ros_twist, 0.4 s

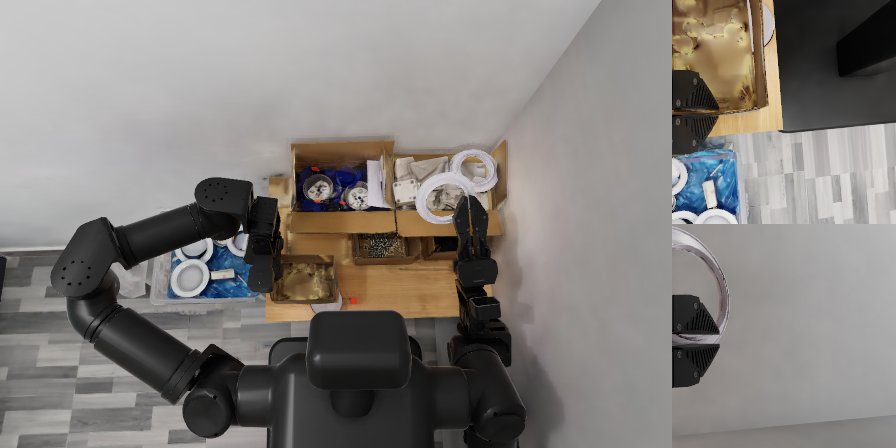R 367 -251 365, 87 13 47, 9 -99 10, 9. L 261 185 145, -21 2 -98, 8 100 0, 3. Camera 59 19 1176, 31 1 -95, -1 -100 -1

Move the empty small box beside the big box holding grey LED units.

right_twist: {linear: {x: 0.000, y: 0.000, z: 0.000}, angular: {x: 0.00, y: 0.00, z: 0.00}}
right_gripper: {position: 0.000}
left_twist: {linear: {x: 0.098, y: 0.143, z: -0.031}, angular: {x: 0.00, y: -0.01, z: -0.05}}
left_gripper: {position: 0.000}
